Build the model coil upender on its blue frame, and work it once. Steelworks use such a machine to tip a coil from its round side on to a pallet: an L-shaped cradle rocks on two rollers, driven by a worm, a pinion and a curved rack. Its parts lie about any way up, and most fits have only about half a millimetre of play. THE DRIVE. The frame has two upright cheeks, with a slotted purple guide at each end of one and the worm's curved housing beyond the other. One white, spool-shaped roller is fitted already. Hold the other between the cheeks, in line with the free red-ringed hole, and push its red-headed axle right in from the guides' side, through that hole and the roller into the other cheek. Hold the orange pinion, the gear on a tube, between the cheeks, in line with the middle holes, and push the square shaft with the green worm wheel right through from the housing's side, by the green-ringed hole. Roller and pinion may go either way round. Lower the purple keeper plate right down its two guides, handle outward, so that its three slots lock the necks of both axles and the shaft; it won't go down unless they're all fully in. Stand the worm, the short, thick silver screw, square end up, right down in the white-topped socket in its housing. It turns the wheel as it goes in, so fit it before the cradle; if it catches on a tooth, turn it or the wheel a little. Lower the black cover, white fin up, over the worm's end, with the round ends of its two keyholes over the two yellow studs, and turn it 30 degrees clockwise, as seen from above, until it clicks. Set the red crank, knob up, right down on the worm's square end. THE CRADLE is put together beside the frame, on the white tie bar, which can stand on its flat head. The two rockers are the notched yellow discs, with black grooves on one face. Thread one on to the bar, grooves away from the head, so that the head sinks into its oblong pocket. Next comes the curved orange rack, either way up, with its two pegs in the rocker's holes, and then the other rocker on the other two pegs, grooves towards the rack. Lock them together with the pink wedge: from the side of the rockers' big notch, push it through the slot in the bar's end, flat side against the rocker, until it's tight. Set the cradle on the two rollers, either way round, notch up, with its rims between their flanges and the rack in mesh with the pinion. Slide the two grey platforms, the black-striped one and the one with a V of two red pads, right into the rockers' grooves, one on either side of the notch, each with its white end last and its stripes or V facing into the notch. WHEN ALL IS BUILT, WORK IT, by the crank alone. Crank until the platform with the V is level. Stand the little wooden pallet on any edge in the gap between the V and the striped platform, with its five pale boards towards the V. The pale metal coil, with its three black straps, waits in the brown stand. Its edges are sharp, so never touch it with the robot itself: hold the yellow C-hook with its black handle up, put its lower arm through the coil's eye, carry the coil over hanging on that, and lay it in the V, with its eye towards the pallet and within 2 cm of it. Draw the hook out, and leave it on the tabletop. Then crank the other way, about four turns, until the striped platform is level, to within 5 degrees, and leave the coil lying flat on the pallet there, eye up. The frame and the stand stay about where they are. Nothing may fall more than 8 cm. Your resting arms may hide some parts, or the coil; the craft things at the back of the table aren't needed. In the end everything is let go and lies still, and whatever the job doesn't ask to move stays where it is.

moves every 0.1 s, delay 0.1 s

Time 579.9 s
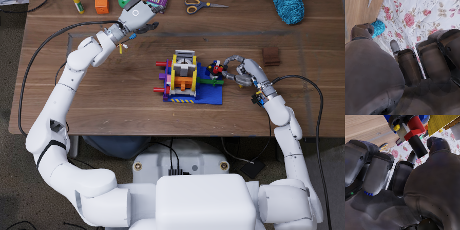C573 R554787390416550521476500403025e606763257 L490756426535574557538433564037e413732303

hold
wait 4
R504494499
R508488498
R513480497
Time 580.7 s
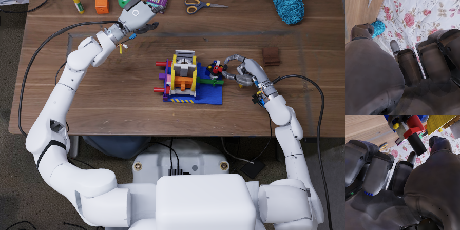C573 R555785390415549520476500403031e607762257 L490756426535574557538433564037e413732303

R516476496
R511484497
R504495499
hold
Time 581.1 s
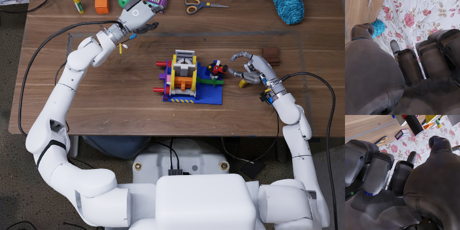C573 R560778389416549521476500403031e610761255 L490756426535574557538433564037e413732303

hold
hold
hold
hold
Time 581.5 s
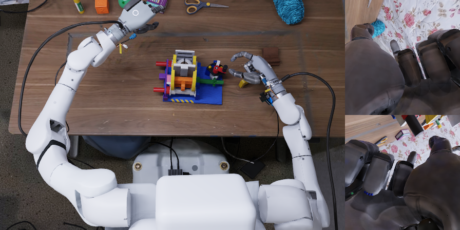C573 R560778389416549521476500403031e610761255 L490756426535574557538433564037e413732303

hold
hold
hold
hold
